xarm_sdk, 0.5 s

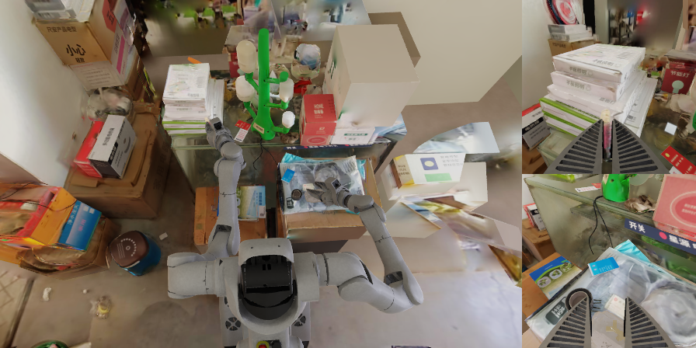R 471 -267 -15, 60 44 -66, 59 -81 -1, 49. L 729 207 197, 83 36 -42, 40 -92 0, 11. Camera -139 20 1303, 47 -3 -88, -6 -100 -1
right.set_servo_cartesian([470.5, -267.2, -15.0, -179.4, -48.5, 35.5])
right.set_gripper_position(346)
left.set_servo_cartesian([728.8, 206.7, 197.0, 179.9, -65.1, 23.6])
left.set_gripper_position(77)

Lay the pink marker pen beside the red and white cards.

right.set_servo_cartesian([498.0, -248.7, -20.0, -179.7, -48.7, 41.6])
right.set_gripper_position(292)
left.set_servo_cartesian([718.6, 153.4, 149.2, 180.0, -65.1, 18.9])
left.set_gripper_position(38)
